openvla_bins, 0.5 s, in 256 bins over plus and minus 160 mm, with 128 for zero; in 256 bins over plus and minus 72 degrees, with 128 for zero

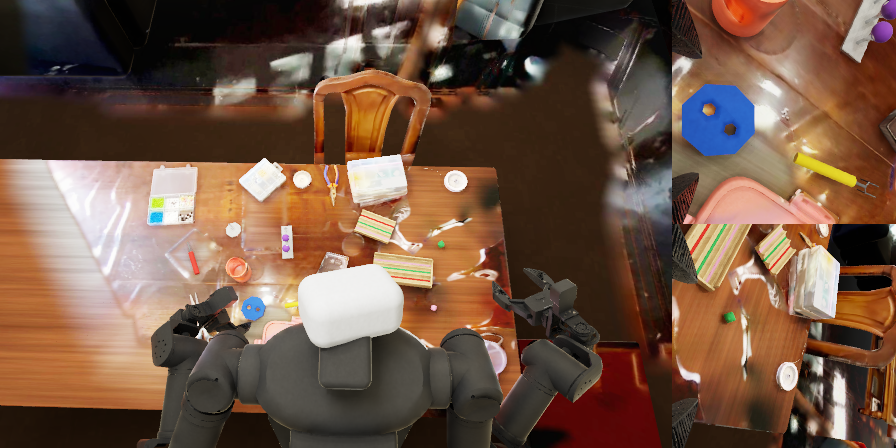R 467 137 1133, -30 -50 81, 93 -34 13, 92. L -285 265 1291, 44 6 90, 52 80 -30, 92. Camera 1345, -1 -35 -94

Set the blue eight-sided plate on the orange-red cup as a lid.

128 128 128 128 128 128 255 144 131 157 128 128 127 255
